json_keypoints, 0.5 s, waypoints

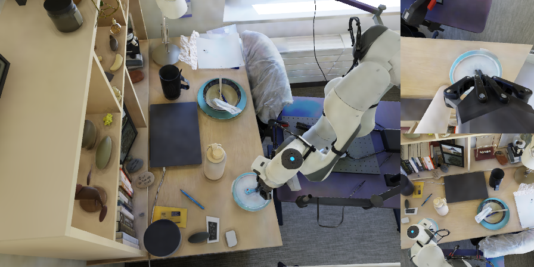R 310 280 94, 11 3 -99, -19 98 1, 7. Camera 550 603 1231, 2 -45 -89, -100 -6 1
{"arm": {"points": [297.3, 276.5, 213.2, 312.7, 267.2, 93.8, 307.7, 293.5, 94.1]}}

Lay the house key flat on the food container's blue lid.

{"arm": {"points": [295.3, 274.5, 216.3, 311.2, 267.9, 97.1, 307.5, 287.6, 97.3]}}
